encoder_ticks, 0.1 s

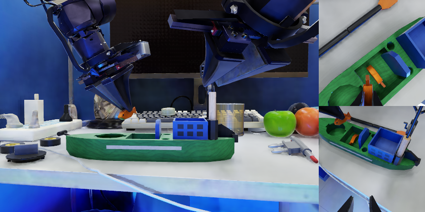R joints 55 65 35 -8 27 18, 256 -83 131, 75 30 -58, 38 -93 0, 17. L joints -28 112 90 -39 15 9, 412 46 94, 26 -45 -85, -65 -73 19, 9. Camera -33 -16 111, 100 0 -4, 0 -100 0
2674,2787,2446,1959,2359,2256,17,1729,3323,3074,1603,2218,2150,9

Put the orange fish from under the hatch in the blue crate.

2674,2787,2446,1959,2359,2256,16,1745,3334,3104,1605,2328,2337,0
